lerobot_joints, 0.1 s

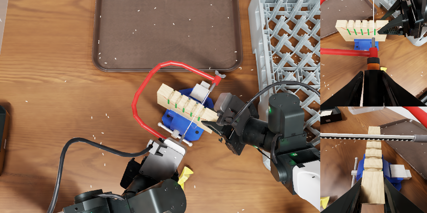R joints 14 75 22 15 -39 -27, 276 -79 115, 45 75 -48, 86 -51 2, 27. L joints -72 56 39 -33 -28 -30, 163 21 179, 63 -38 -68, -51 -86 0, 24. Camera 27 29 897, 34 1 -94, 0 -100 -1
{"right_j1.pos": 14.2, "right_j2.pos": 75.1, "right_j3.pos": 21.9, "right_j4.pos": 14.9, "right_j5.pos": -39.5, "right_j6.pos": -27.1, "right_grip.pos": 28, "left_j1.pos": -72.3, "left_j2.pos": 56.3, "left_j3.pos": 38.8, "left_j4.pos": -33.4, "left_j5.pos": -27.9, "left_j6.pos": -30.5, "left_grip.pos": 25}

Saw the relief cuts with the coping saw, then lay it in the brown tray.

{"right_j1.pos": 14.2, "right_j2.pos": 75.2, "right_j3.pos": 19.8, "right_j4.pos": 15.8, "right_j5.pos": -37.6, "right_j6.pos": -26.1, "right_grip.pos": 0, "left_j1.pos": -72.2, "left_j2.pos": 56.7, "left_j3.pos": 38.1, "left_j4.pos": -33.4, "left_j5.pos": -26.5, "left_j6.pos": -30.2, "left_grip.pos": 0}
